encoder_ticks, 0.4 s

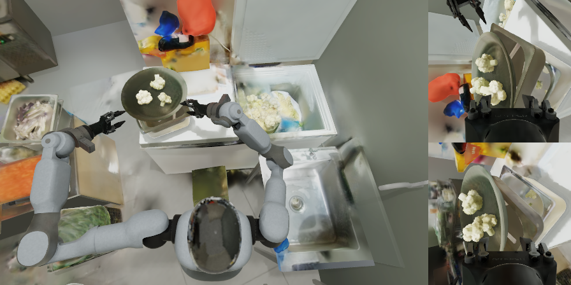R joints 1 76 -15 95 157 1 71, 563 152 306, 40 74 -55, -30 -46 -84, 59. L joints 24 21 12 -95 -18 -42 34, 495 438 326, 69 -53 -49, -40 29 -87, 60. Camera 11 7 1212, 37 -1 -93, 1 -100 1
2062,2909,1879,3125,3832,2065,2861,59,2320,2288,2179,968,1843,1567,2438,60

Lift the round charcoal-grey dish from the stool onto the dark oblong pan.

2066,2900,1886,3133,3840,2067,2872,60,2318,2286,2182,969,1845,1570,2443,60
